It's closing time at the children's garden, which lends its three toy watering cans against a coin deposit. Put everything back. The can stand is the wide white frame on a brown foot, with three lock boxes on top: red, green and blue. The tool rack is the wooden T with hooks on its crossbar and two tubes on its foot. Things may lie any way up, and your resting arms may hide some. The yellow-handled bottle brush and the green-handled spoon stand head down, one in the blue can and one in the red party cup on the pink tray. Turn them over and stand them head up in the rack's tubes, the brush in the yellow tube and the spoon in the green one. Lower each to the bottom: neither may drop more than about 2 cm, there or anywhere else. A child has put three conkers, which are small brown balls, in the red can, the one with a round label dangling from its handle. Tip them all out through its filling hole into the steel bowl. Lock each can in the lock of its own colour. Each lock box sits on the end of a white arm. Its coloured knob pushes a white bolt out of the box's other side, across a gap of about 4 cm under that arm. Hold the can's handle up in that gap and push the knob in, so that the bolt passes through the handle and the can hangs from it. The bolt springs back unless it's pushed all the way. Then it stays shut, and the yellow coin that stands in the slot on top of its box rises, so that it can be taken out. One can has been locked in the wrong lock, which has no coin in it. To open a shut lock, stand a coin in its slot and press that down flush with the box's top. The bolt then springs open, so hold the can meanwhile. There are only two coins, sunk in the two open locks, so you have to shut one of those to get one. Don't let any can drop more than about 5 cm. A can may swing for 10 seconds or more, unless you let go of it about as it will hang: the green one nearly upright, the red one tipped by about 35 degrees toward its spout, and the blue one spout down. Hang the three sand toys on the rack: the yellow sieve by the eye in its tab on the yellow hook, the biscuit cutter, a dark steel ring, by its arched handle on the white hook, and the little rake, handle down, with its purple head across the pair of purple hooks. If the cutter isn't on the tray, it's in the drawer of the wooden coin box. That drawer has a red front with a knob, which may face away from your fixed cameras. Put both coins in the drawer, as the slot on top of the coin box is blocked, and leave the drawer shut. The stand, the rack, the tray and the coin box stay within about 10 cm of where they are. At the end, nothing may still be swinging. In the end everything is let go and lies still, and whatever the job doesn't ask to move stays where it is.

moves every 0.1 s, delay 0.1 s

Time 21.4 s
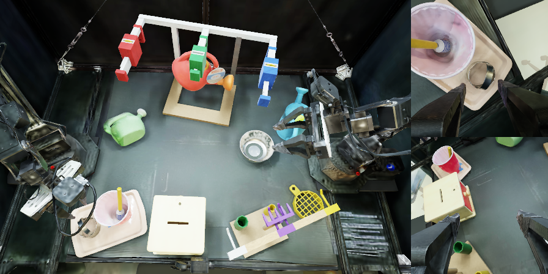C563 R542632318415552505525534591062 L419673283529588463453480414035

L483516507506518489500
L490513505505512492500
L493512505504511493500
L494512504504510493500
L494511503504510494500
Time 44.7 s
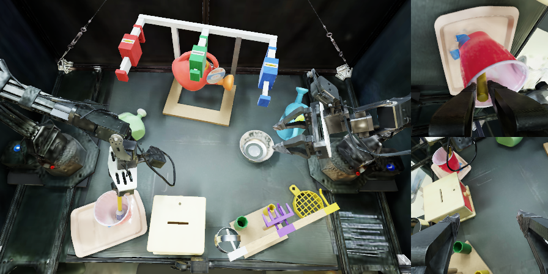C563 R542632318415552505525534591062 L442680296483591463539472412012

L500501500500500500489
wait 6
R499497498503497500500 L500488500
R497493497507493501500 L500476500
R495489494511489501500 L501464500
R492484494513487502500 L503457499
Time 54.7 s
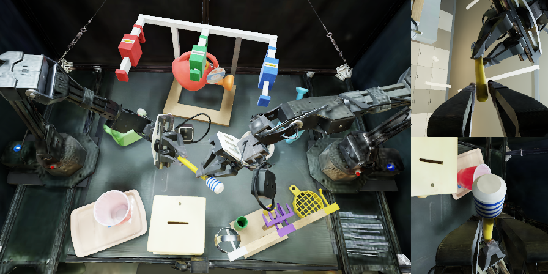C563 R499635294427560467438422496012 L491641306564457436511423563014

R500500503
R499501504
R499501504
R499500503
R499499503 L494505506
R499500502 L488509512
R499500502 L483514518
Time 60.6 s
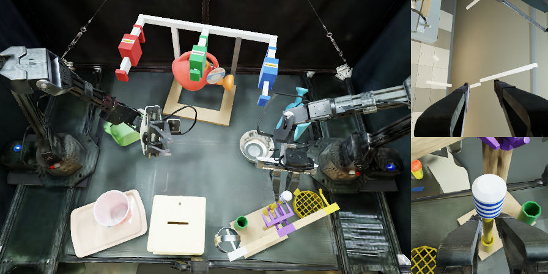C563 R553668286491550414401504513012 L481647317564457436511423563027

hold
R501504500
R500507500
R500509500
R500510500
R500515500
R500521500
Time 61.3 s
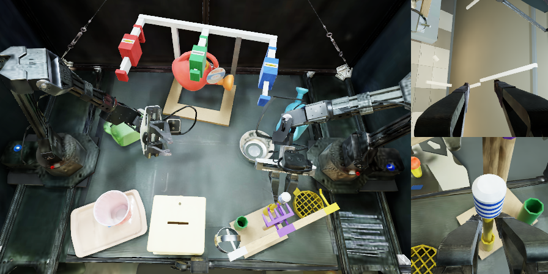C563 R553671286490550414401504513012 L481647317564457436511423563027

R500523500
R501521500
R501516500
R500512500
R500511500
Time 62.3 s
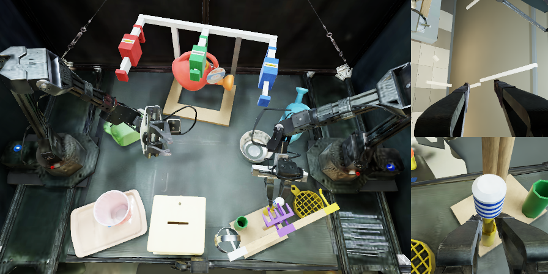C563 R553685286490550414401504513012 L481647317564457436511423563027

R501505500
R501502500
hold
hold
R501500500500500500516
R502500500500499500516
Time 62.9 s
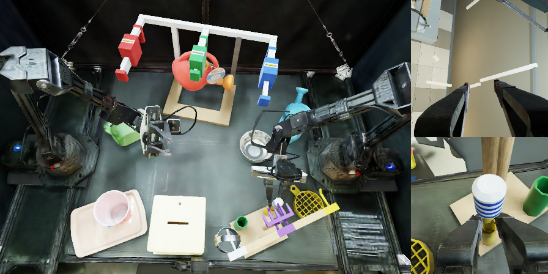C563 R553686286490550414401504514013 L481647317564457436511423563027

R501500500500499500513
hold
hold
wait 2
R500496507
R501492513
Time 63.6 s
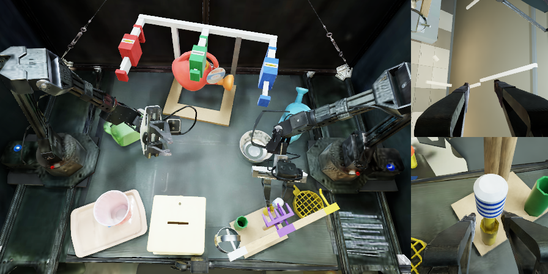C563 R554686286491550414401504513026 L481647317564457436511423563027

R500488521
R498484527
R500482531
R502482534502502500500
R508483537505502500500
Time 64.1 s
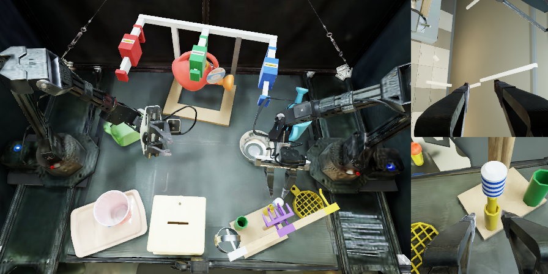C563 R556681295493549413401505511026 L481647317564457436511423563027

R513486538508502500500
R514489535509502500500
R514489536511503500506
R515489538513503499506
R516488540514503499500
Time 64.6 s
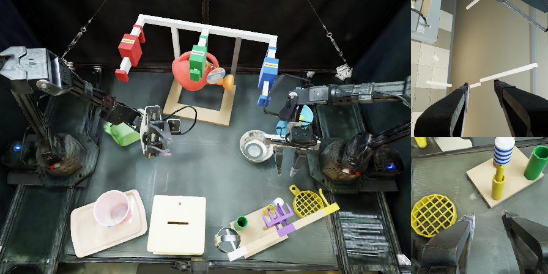C563 R563676310492559420401504513030 L481647317564457436511423563027

R515488540514503498500
R515487541514503498500
R515487541514503498500
R515487542514503497500
R515487542514503497500
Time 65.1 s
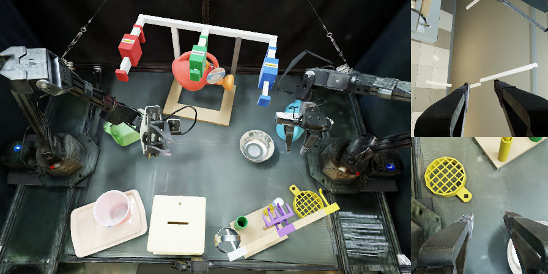C563 R570672324492573432401503515032 L481647317564457436511423563027

R514486542515504497500
R513487543515504498500
R513487543515503498500
R513487543515503498500
R512489540514503498500
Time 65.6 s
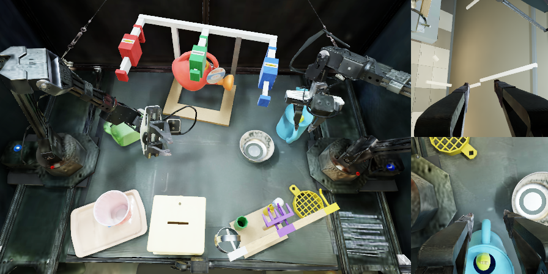C563 R578667343494587451402504519032 L481647317564457436511423563027

R510491536513503499500
R507493530511503499500
R505494525509502500500
R503495521508502500500
R503497520507502500500
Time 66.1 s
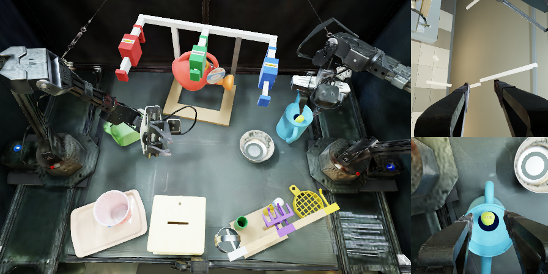C563 R582665354496593465402504521032 L481647317564457436511423563027

R502497517506502501500
R501497516506502501500
R501497515505503501500
R500497512504502501500
R500498512504502501500
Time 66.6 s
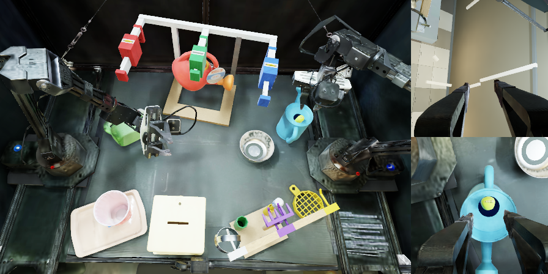C563 R583665359496595470403503523032 L481647317564457436511423563027

R500499513505502501500
R500498511505502501500
R500497508503502501500
R500498506
R499498506
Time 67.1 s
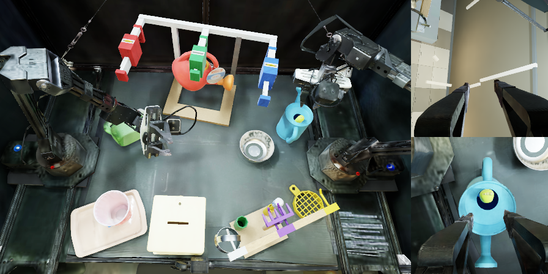C563 R583665361495596474403501524032 L481647317564457436511423563027

R499498505
R499498505
R499498504
R499498504
hold
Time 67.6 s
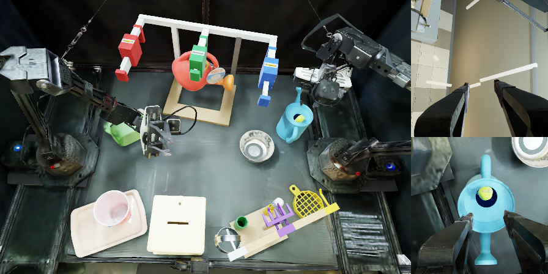C563 R583664362494597475403500525032 L481647317564457436511423563027

hold
hold
hold
R498504500500495499500
R497508499499490497500
R496513497498486496500
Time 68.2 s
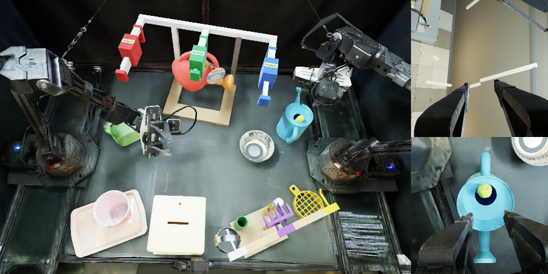C563 R583665363495597475403501523032 L481647317564457436511423563027

R495516495497484495500
R497520493498486496500
R499521492498490496500
R501516492499494498500
R503515492499496498500
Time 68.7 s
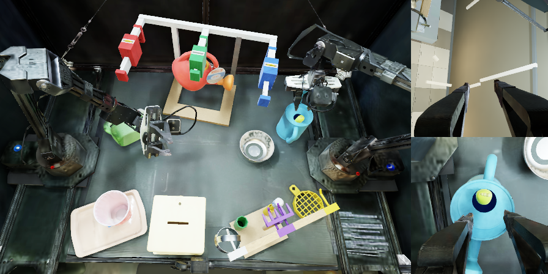C563 R581671362504596473400506506032 L481647317564457436511423563027

R503514492
R503514492
R502513492
R502510493
R502510493
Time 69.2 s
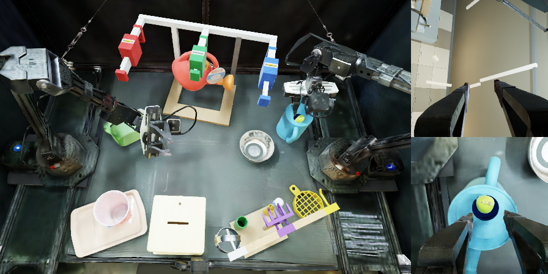C563 R582676361505596474400506504032 L481647317564457436511423563027

R502511492
R503512492
R503509493
R502506494
R502504494
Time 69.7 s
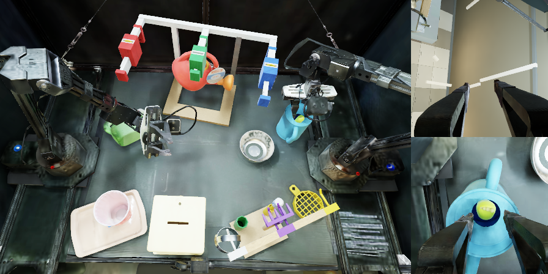C563 R582679360505596474400506504032 L481647317564457436511423563027

R502504494
R503504494
R502503494498499499468
R501502495499499500468
R501501497499500500480
R501501498499500499480
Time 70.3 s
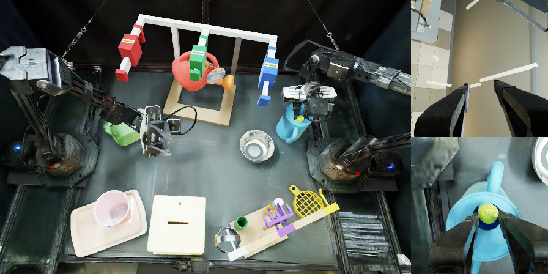C563 R582679359506596473400507503020 L481647317564457436511423563027

R501501498499500500480
R501501498
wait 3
R500493500
R500486502
R499480503
R497476507
R496473506
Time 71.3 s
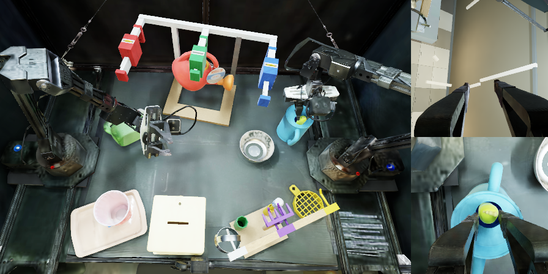C563 R583676357508595470400509502020 L481647317564457436511423563027

R495472505503501501490
R496472505503501501490
R496472505503501501490
R496476504503501502490
R496480504503501502490
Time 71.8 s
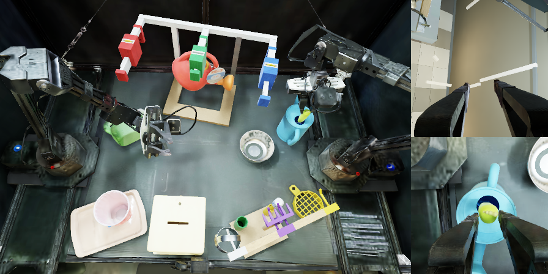C563 R583667358508595470400509502020 L481647317564457436511423563027

R496486504503501501490
R496491504
R496493504
R497493505503501502490
R497493506503501502490
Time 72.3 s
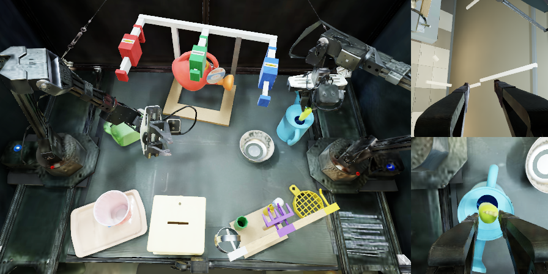C563 R582664357508595470400509502020 L481647317564457436511423563027

R497494506503501502490
R498496504
R499497503
R499498502
hold
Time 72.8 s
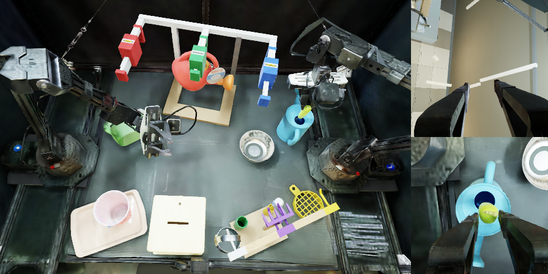C563 R582663358507596472400507502020 L481647317564457436511423563027

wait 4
R500499497
R500498493
R500496491
R500495491
R500492493
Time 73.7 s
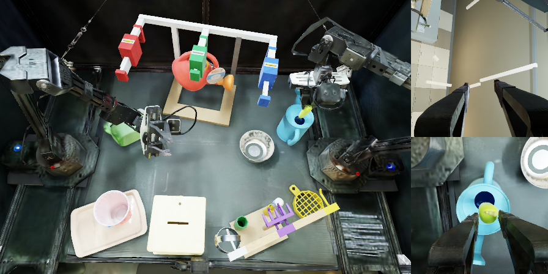C563 R582662357506596473400507504020 L481647317564457436511423563027

R499490494
R498489495
R498488496
R498488496
R498488496
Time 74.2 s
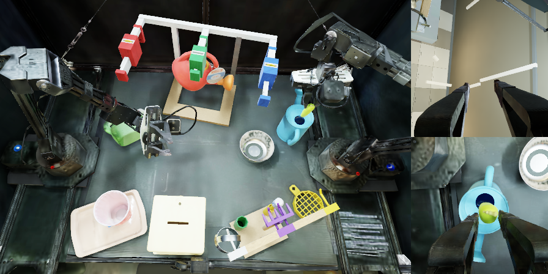C563 R582657356506596473400507504020 L481647317564457436511423563027

R499489496
R498488496
R498489496
R498489496
R498493496
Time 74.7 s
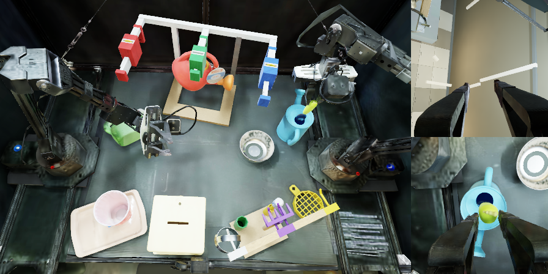C563 R581652355506596473400507504020 L481647317564457436511423563027

R499497497
R499499498
R499500498
R499500498
R499500498
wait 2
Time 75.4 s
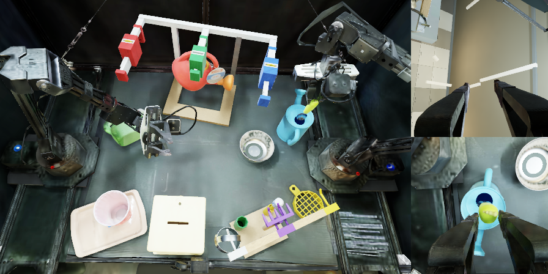C563 R581651355506596473400507503020 L481647317564457436511423563027

hold
hold
R499491498 L509504507500496502500
R499482496 L518507515499492505500
R495478494 L527511522499489508511
R490480493500499499490 L532511526498487508511
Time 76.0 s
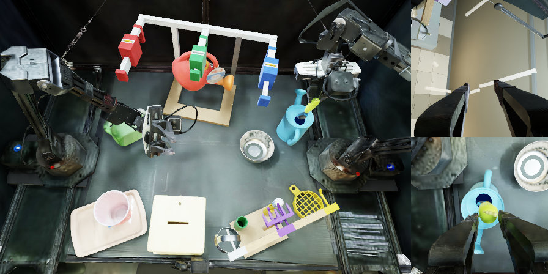C563 R580647354506596473400507503020 L484649319569459439511424564029

R490485494 L527509524498488507507
R481490490504498500490 L528508525498488506500
R472492487508498502490 L531508527499487507500
R472494487509497502490 L528508525499488506500
R470496486509497503490 L525506522499489505500
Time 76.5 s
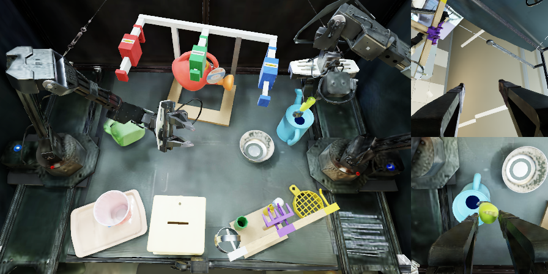C563 R574641350506597477400507502020 L495653328581466452508426566037

R467498485510498504490 L525505521499490504500
R465499484511498505490 L524505520499491504500
R463500484511498505490 L522504515499492504500
R463500483511498504490 L519502513499493503500
R462500483511498504490 L518500511498494503500
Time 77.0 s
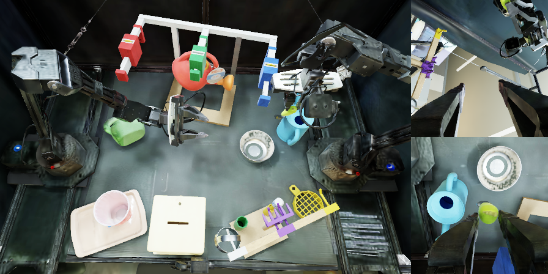C563 R558640342501600494400501498020 L506656337590473467502427568037

R474500488508499503490 L513500507499497502500
R474500489509499503490 L510499505499498501500
R469500488511499503490 L510499503
R463500483513498504490 L511499504499498500500
R475499488509498503490 L508499502
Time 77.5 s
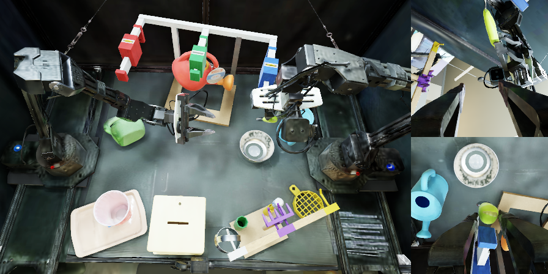C563 R545641335498600509400499496020 L510656340593475472501427569037

R477499490509499503490 L505497501
R477498491510500504490 L503498499
R475499488510499504490 L502498500
R481498490507498504490 L502497500
R485498494506500503490 L502497500
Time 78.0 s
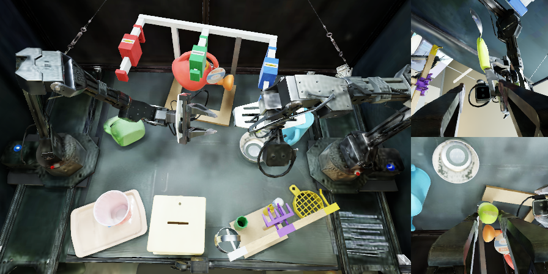C563 R535642329495597522400496493020 L511657341593475474500428569037

R487497495506500504490 L502498500
R488498495506500503490
R490497495504500503490
R491497497504500503490
R494497499503500503490
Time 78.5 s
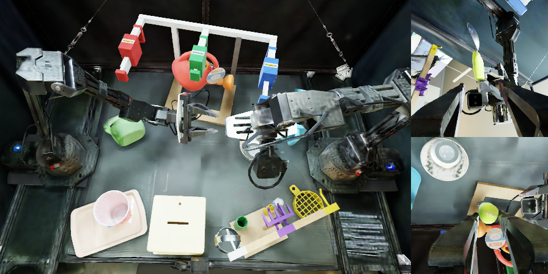C563 R530642326493595529400495492020 L512656341593475474500428569037

R494497499503500503490
R493497498503500503490
R492496497503500503490
R494497498502500503490
R497496500
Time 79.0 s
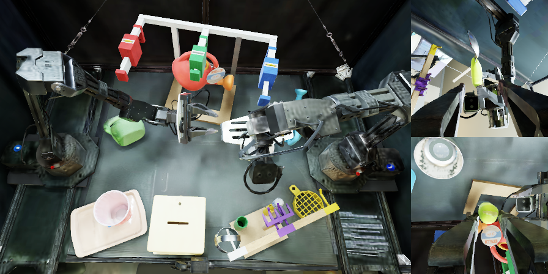C563 R527643324491594533401494491020 L512656341593475474500428569037

R499496502
R499496502
R499497502
R500497501
R500497501
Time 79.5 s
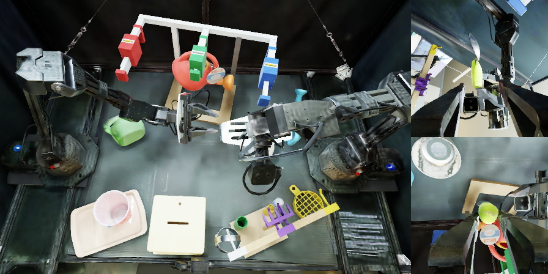C563 R526642324490594534401492492020 L512656341593475473500428569037

R501497500
R501498500
hold
hold
hold
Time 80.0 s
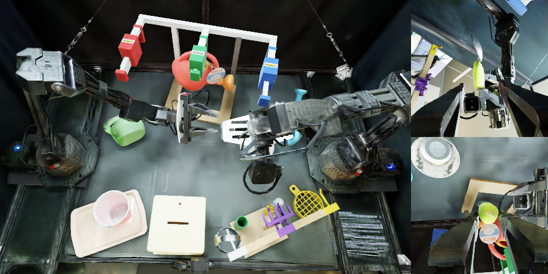C563 R526642324489593534401491492020 L512656341593475473500428569037

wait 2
L508496496500502502500
L515492492500504504500
L520489488500505506500
L521486488500506505500
L514485491501504502500
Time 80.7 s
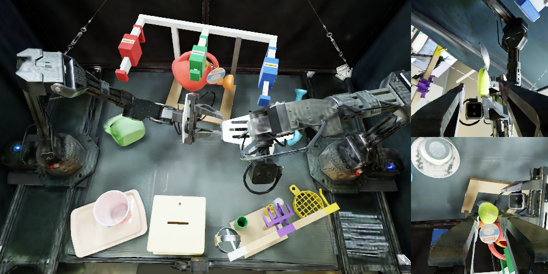C563 R526642324489593534401491492020 L517656338593481469509429570037

L512485493
L512486494501501499500
L509488495
L508491495
L508493496
